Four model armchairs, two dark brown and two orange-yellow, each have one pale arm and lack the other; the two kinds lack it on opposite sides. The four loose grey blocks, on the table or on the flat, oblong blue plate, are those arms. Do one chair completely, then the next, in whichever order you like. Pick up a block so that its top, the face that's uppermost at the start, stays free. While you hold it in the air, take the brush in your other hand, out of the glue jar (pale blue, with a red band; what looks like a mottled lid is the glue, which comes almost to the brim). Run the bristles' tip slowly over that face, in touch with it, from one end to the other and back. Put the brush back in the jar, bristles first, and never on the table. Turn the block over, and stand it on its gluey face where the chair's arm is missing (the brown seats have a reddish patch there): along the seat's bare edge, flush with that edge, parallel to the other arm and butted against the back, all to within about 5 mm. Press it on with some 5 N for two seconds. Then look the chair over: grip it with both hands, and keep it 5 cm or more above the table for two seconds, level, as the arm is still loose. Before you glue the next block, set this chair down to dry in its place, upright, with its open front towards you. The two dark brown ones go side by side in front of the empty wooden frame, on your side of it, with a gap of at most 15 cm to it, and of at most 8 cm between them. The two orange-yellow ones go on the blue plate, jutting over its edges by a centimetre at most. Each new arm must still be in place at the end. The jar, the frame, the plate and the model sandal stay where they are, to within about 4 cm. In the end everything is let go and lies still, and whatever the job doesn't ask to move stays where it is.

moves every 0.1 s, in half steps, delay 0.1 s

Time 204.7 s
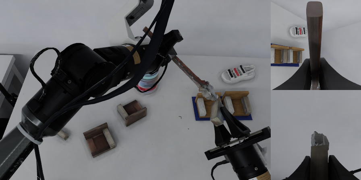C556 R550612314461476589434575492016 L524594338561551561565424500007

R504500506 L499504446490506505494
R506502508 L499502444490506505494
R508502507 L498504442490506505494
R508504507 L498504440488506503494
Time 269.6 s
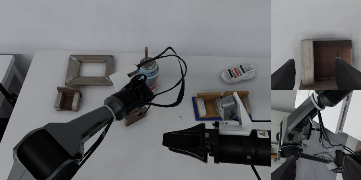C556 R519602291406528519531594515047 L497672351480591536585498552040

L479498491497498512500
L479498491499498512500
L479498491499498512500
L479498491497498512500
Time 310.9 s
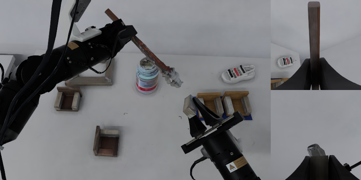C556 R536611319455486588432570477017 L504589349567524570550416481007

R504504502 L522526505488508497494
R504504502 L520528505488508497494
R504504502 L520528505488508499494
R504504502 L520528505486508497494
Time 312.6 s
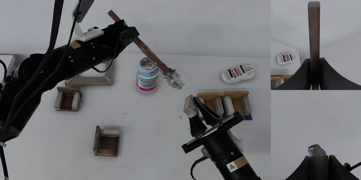C556 R536611319456486589432570477016 L505590349568525569550415482007

L512516501492506498494
L514516501492506498494
L514516501492506498494
R502502496500500498490 L519518511496510504494
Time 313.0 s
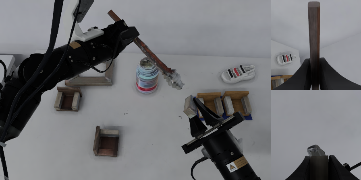C556 R536611319456486589432570477016 L505590349568525569550415481007

R502506492498500496490 L523520521501514510494
R488514493499498482490 L537524542515522523494
R472518494500496470490 L546526557528532534494
R444530501503492446490 L555532577545542545494
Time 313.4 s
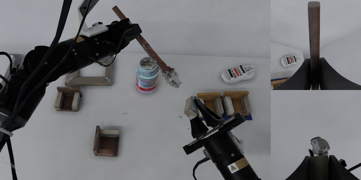C556 R536612319456488589436573477016 L507592354570526567556422472007

R424536509504488430490 L557538585557548551494
R409544518509482415490 L555542587565552550494
R403550520510478407490 L553544585571554548494
R403554516514472407490 L544540571569550540494
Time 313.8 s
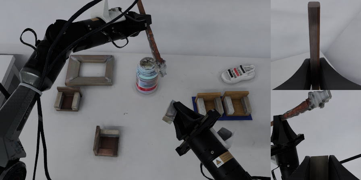C556 R525619320448504585470592477016 L513599372576527559565456438007

R405554514518468407490 L538536558564546532494
R410554508521462411490 L528522532547536521494
R414552505523458412490 L523508513535530512494
R420550499523452418490 L519488491518522501494
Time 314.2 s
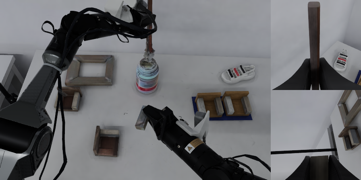C556 R508631323440528574531595489016 L517610387580527553556497417007

R424550497525448422490 L519474477508518494494
R429550490525442426490 L516468469501516490494
R433550488526440428490 L516468467497514490494
R439550484526434432490 L516470467497514490494
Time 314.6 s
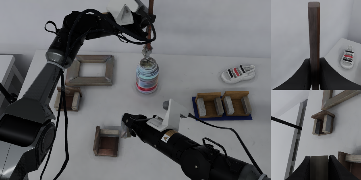C556 R497641323436545562564575513016 L517611388581526553554502416007

R443548482528432434490 L516470467497514490494
R450546477528428438490 L516470467497514490494
R456544477527424444490 L516472467495514490494
R460540472527420450490 L516472467495514490494
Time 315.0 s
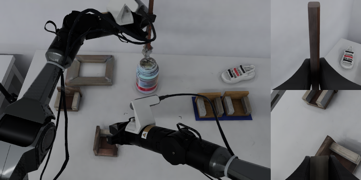C556 R489653321435562544575542551016 L517610388581526553554502416007

R462538470523418456490 L516472467497514490494
R468536464522414463490 L516474467495514490494
R474534462520412467490 L516474469495514490494
R479526459516418475490 L516474467495514490494
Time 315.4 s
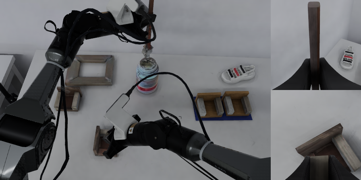C556 R484667319440576523544508589017 L517610388581526553554503416007

R483516459511424481490 L516474467495514490494
R490502463503442488490 L514474467495514490494
R494492466498458494490 L514474467495514490494
R496478470494476500490 L514474467495514490494
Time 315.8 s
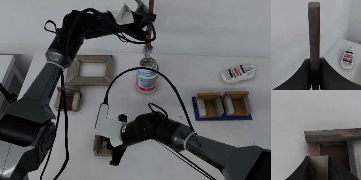C556 R483675317444582509511496599016 L517610388581526552554503416007

R496468472492488504490 L514474469495514490494
R494462472490494507490 L516474469495514490494
R494460472488496507490 L514476471497512490494
R494460472488498507490 L510478475497510490494
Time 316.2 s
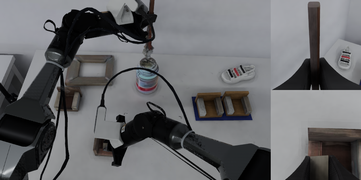C556 R484676317445583508507495600016 L517609387582526551552502415007

R496460472488498507490 L511480477498508492494
R496460472488498507490 L511484477496508492494
R496460470488498507490 L511484477496508494494
R494460470486498507490 L511484477496508494494
R496460470486498507490 L511484477498508494494
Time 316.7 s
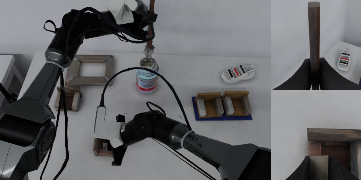C556 R484676318445583508506494600016 L518609387583525551552501415007

R494460470486498507490 L511484477498508494494
R496460470488498507490 L511484477498508494494
R496460472486498507490 L511484477498508494494
R496460470486498507490 L511484477498508494494
R496460470486498507490 L511484477498508494494
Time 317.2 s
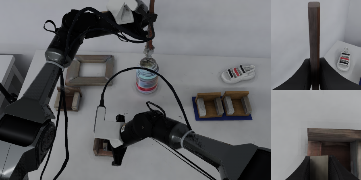C556 R484676317445583508506494600016 L518609387582525551552501415007

R494460470489498509490 L509484477498508494494
R494460470489498509490 L509484477498508494494
R494460472488498507490 L509484479498508494494
R494460472487500509490 L509484479498508494494
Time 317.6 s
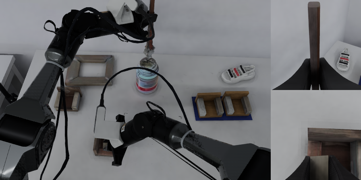C556 R484676317445583508505494600016 L518609387583525551552501415007

R494460472487500509490 L509484479498508494494
R494460472487500509490 L509484479498508494494
R494460470487500509490 L509486479498508496494
R494460472487500509490 L509486479498508496494
R494460472487500509490 L507484480498508496494
R494460470486500507490 L507484482500508496494
R494460470487500509490 L507484482500506496494
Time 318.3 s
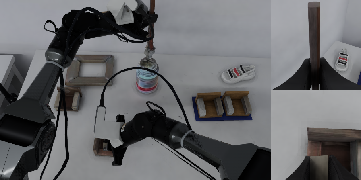C556 R484676318445583508505494600016 L518609387583525550551500414007

R494460470487500509490 L507484482500506496494
R494460470487500509490 L507484484498506494494
R492464468484500507490 L507492482498506496494
R492466464480500507490 L507502480500504496494
R488476467478502507490 L509528477500506496494
R484484467478502507490 L511546477500506496494
R484492473482504505490 L511564479500508494494
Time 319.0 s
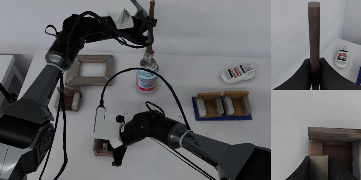C556 R483678317446584506506496600016 L518615386583526549551500414007

R485494479486504505490 L513576481498508494494
R485482479488502507490 L517572483498508498494
R487468477491500509490 L521566483496508500494
R488462473491500509490 L529560486494510506494
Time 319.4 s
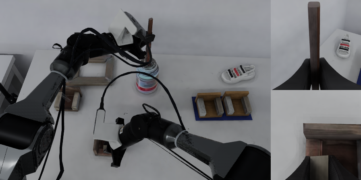C556 R483683318447585506507497600016 L517629386581528551553501415007

R488462473488500507490 L533562490491510511494
R488462471488500507490 L535560490489510513494
R490462469486498507490 L535558490489510515494
R490462469486498507490 L531538488491510511494
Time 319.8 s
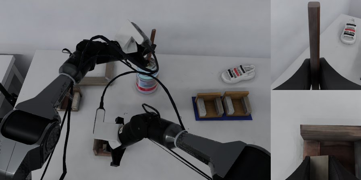C556 R483683319447585507508496600016 L519641388578537550553502415007

R490462467486498507490 L527524486492508506494
R490462467486500507490 L521508485494508500494
R492462466486500507490 L517498481496508498494
R492462466486498507490 L515496481496510496540
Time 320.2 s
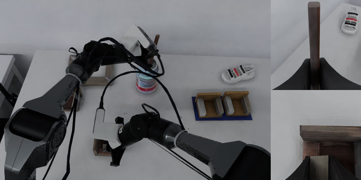C556 R483683319447584507508496600016 L521644388577541549552503415007

R492462466486498507490 L515494481496510496540
R492462466486498507490 L515494481496510496540
R492462466486498507490 L515492481496508496524
R492462466486498507490 L515492481496508496510
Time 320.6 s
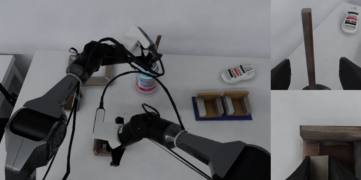C556 R483683319447584507508496600016 L521645388577541549552503415057

R492462466486498507490 L515492481498510496500
R492462466486500507490 L515492479498510496500
R492462466486500507490 L515492479498510496500
R492464470488498507490 L515492479496510496500
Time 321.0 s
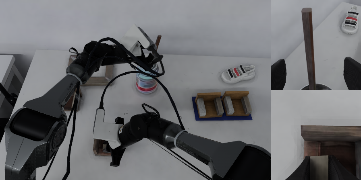C556 R483682318447585507508497600016 L521645388577542548552503415059

R492464470488498507490 L515492479496510496500
R492464472490498507490 L517492479496510496500
R492464472490500507490 L508488473496510496500
R492464472490500507490 L502486468496510494500
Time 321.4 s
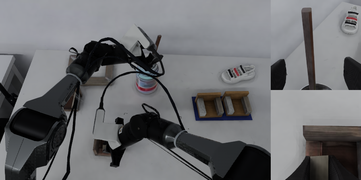C556 R483682318447585506508497600016 L521645388577542548552503415059

R492464474490498507490 L487480459496512494500
R492464474490500507490 L477472451496512494500
R492466474490500507490 L467464452498510494500
R492466474490500507490 L463464454498508494500
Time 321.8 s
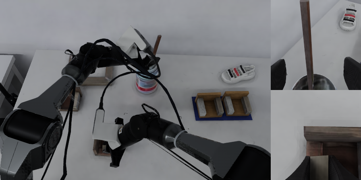C556 R482682318447585506508497600016 L517644385577542548552502415059

R492466474490498507490 L474470462498508494500
R492466474490498507490 L484476469498508494500
R492464474490500507490 L498484472496510494500
R494466474490500507490 L508488471496510494500
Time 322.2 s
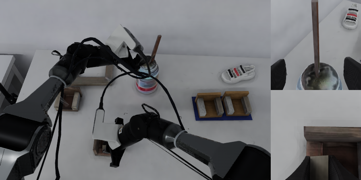C556 R482682318447584506508497600016 L510641384575542550554504416059

R494466474490500507490 L512490471496512494500
R492466474490498507490 L514490473496512494500
R494466474490500507490 L514490473496512494500
R492466474490500507490 L514488473496512494500
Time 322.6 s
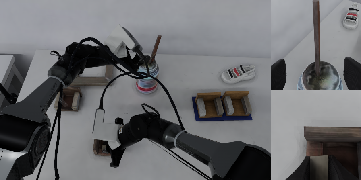C556 R482682318447584506508498600016 L510641384575542550554503416059

R494466474490500507490 L514488473496512494500
R494466474490498507490 L514490473496512494500
R494466474490498507490 L514490473496512494500
R494466474490500507490 L514488473496512494500
R494466474490500507490 L514488473496512494500
R494466474490500507490 L514490473496512494500
R494466474490498507490 L514490473496512494500
R494466474490498507490 L514490473496512494500
R494466474490500507490 L514488473496512494500
R495466476490498507490 L514488473496512494500
R495466476490498505490 L514488473496512494500
R495466476490498505490 L514490473496512494500
R495466476490500507490 L514490473496512494500
R495468476492498506490 L513490477496510494500
R495468476492498504490 L511492481496508496500
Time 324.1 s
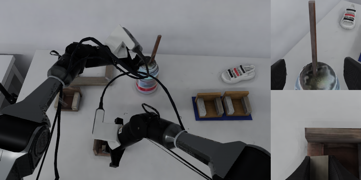C556 R482682318447584506508498600016 L511641383576542549553503415059

R495468476490500507490 L511492481496508496500
R495468476490500507490 L511492481498508496500
R495468476492498504490 L511492481498508496500
R495468476490500505490 L511492481498508496500
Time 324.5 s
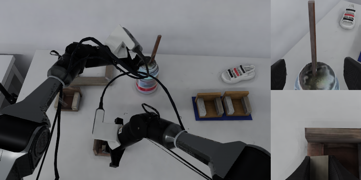C556 R482682318446584506508498600016 L511640383576542549553503415059

R495468476490500507490 L511492481498508496500
R495468476492498506490 L511494481498508496500
R494462474490498507490 L511494481496508496500
R492458472490498507490 L511494481496508496500
R492458472490498507490 L511494481496508494500
R490458473490498507490 L511494481498508496500
R491466477492500506490 L511494481498508496500
R491474483496500504490 L511494481496508496500
R491474483496500504490 L511494481496508496500
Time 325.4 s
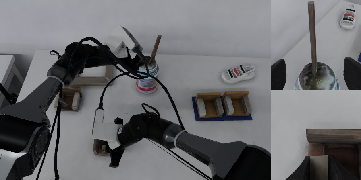C556 R482682317446584506508498600016 L511640383576542549553503415059

R493474482494500504490 L511494481496508494500
R493474480492500504490 L511494481496508496500
R493474480492500504490 L511494481498508496500
R493474480492500504490 L511494483498508496500
R493474480492500504490 L511494481496508496500
R493472480492500504490 L511494481496508494500
R493472480492500504490 L511494481496508496500
R493474480492498504490 L511494481498508496500
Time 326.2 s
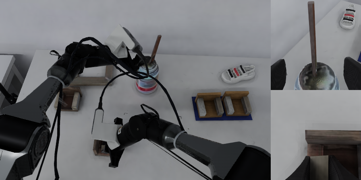C556 R482682318447584507508497600016 L511640383576542549553503415059

R493472480492498506490 L511494481496508496500
R493472480492498504490 L511494481496508496500
R495474480492500504490 L511494481496508494500
R495474480492500504490 L511494481498508496500
R495474478492498504490 L511494481498508496500
R495474478492498504490 L511494483496508496500
R495474480492498504490 L511494481496508496500
R495474478492500504490 L511494481496508494500
R495474478492500504490 L511494483496508496500
R495474478492500504490 L511494481498508496500
R495474478492498504490 L511494483498508496500
R495474478492498504490 L509494483498508496500
R495476480492498504490 L509494481496508496500
R495474482492500504490 L511494481496508496500
R495474482492500504490 L511494483496508496500
R495476482492500504490 L511494483498508496500
R495472480492498506490 L511494483498508496500
R495468480492498506490 L511494483498508496500
R495468480490498507490 L511494481496508496500
R497470480492498506490 L509494483496508496500
R497478486494498504490 L509494485498506496500
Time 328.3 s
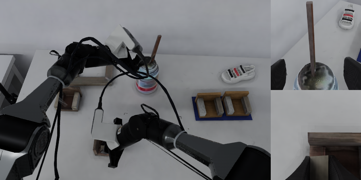C556 R481681317446584505508499600016 L511640382577542548552502414059

R497484490496500502490 L507494488498504496500
R497484490 L507494488498504496500
R497484490 L507496488498504496500
R497484490 L507496490498504496500
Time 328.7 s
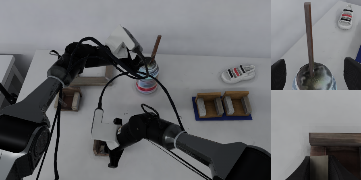C556 R481681317446584506508498600016 L511640382577542548552502414059

R497482490 L505496490498504496500
R497484490 L505496490498504496500
R497484490 L507496490498504496500
R497484490 L507496490498504496500
R497484490 L505496490
R497484490 L505498490
R497484490 L505498490
R497484490 L505498490
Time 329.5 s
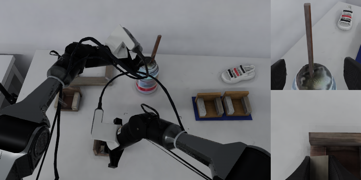C556 R481681317446584505508499600016 L511640382578541548552502414059

R498488492 L505496490
R498490494 L505498490
R498490494 L505498490
R498490494 L505498490
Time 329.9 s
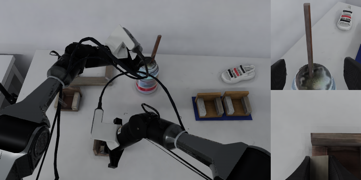C556 R481680316446584505508499600016 L511640382578541548552502414059

R498490494 L505496490
R498490494 L505496492
R498490494 L505496492
R498490494 L505496492
R498490494 L505496492
R498492494 L505496492
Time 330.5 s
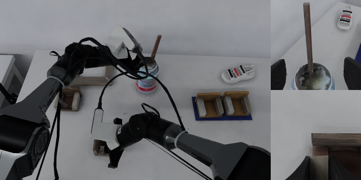C556 R481679316445584505508500600016 L511640381578541547551501414059

R498496496 L503496492
L504498494
hold
hold
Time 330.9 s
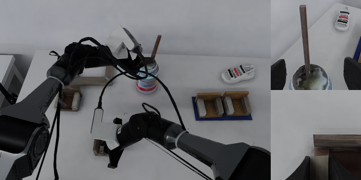C556 R481679316445583504508500600016 L512639381579541546550501414059

hold
R496504500
R492508502
R488514507
R485520509502500500490
R486524507
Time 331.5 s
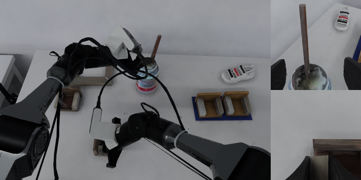C556 R480679316444583504508500600016 L512640380579541546550500414059

R486524505
R488518507
R491514509
R498518504500502498490
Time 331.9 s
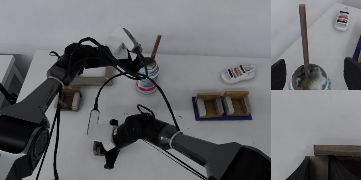C556 R478681316445583504507500600016 L512640380579541546550500414059

R502524502
R506530500500500496490
R510534497500498494490
R510532497498498494490
